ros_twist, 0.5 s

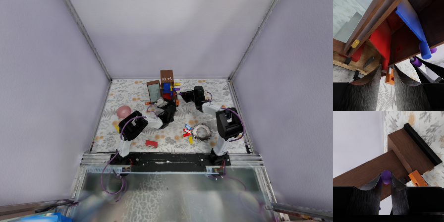R 468 -100 142, 79 39 -47, -49 -5 -87, 18. L 411 -9 127, 99 9 -9, 13 -72 68, 24. Camera -173 -1 957, 51 2 -86, 1 -100 -2

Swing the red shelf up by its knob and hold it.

right_twist: {linear: {x: 0.000, y: 0.000, z: 0.001}, angular: {x: 0.00, y: 0.00, z: 0.00}}
right_gripper: {position: 0.000}
left_twist: {linear: {x: 0.000, y: -0.001, z: 0.017}, angular: {x: 0.00, y: 0.00, z: -0.01}}
left_gripper: {position: 0.024}
